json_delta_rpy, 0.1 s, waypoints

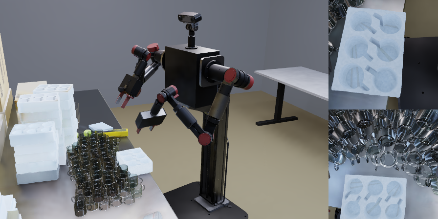R 459 -78 384, 57 -4 -82, -7 -100 0, 70. L 376 30 249, -2 -61 -79, -100 5 -2, 70. Base. Camera 1201 1450 964, -52 -78 -34, -83 56 0

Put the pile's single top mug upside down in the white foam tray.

{"right": {"rotation": {"roll": 0.0, "pitch": -0.1, "yaw": -0.1}}, "left": {"position": {"x": 0.1, "y": -0.1, "z": 0.2}, "rotation": {"roll": 0.2, "pitch": -0.2, "yaw": 0.0}}, "base": {"forward": 4.8, "left": -0.8, "turn_left": 0.0}}
